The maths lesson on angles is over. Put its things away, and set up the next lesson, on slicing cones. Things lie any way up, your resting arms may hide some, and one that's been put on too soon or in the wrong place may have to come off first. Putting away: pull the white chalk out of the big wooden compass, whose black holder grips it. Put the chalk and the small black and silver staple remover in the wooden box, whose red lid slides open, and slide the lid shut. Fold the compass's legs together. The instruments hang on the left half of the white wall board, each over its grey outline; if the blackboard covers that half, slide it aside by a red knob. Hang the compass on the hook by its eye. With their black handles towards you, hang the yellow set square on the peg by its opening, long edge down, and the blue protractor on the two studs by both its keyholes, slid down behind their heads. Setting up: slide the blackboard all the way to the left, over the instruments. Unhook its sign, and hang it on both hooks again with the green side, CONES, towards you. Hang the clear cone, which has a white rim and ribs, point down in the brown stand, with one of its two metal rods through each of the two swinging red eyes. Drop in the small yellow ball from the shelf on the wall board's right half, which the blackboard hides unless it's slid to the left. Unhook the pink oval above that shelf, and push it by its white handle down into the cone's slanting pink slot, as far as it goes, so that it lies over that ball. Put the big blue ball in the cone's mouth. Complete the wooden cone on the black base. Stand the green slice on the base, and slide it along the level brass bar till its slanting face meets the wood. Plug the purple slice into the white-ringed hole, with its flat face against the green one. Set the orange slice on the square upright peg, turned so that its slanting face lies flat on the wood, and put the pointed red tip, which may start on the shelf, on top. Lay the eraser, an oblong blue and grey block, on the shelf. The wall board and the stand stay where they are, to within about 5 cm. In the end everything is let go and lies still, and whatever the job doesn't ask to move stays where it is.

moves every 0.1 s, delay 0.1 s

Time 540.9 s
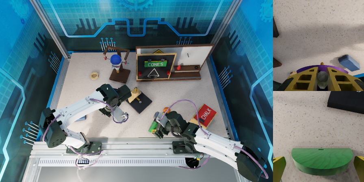C560 R533730327435569534547501588092 L465702337479596516440500420011

R497495504502501503500 L515514509500499499490
R498495503502501503500 L514514508
R498495503501501503500 L513512507
R498496503 L511509506
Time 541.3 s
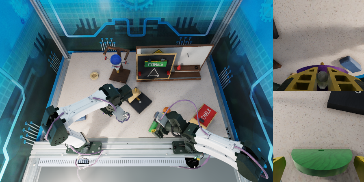C560 R533730327435568534547500588092 L466704338478596515441499419011

R498495503 L511508505
R498495503 L511508505
R498496503 L511507505
R498496503 L511507505
R498496503 L511507505
R498496503 L511507504
R499496503 L511507504
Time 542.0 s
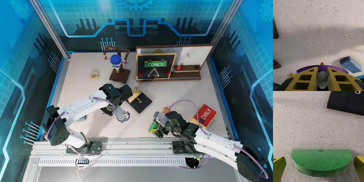C560 R532730327435568534547500588092 L466705338478596515441499419011

R499497502 L510506504
R499497501 L509504503
R499497502 L509504503
R499497502 L508504502
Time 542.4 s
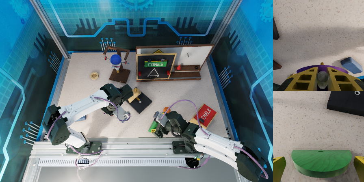C560 R532730327435567534547500588092 L467705339478596515441500419011

R499497502 L508504502
R499497502 L508504502
R499497502 L508504502
R499497502 L508504502
R499497502 L508504502
R499497502 L506502501
R499497502 L504500501
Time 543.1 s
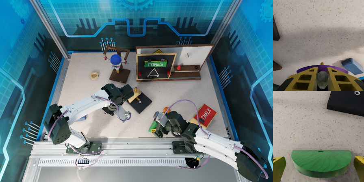C560 R532730327435567534547500588092 L468706339478596515441499419012

R499498501 L503499500
R500498501 L503499500
L503499500
L503499500
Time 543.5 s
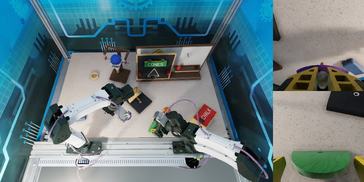C560 R532730327434567535547501588092 L468706340478596516441500419012

L503499500
L503499500
L503499500
L503499500
L502498500
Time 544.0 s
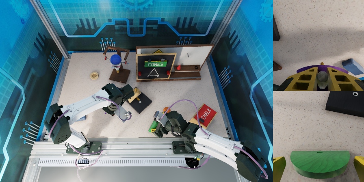C560 R532730328435567535548501588092 L468707340478596515442500419012

R500501499500500499494 L502498500
R500501499500500499494 L502498500
R500501499500500499488 L502498500
R500500500500500500488 L502498500
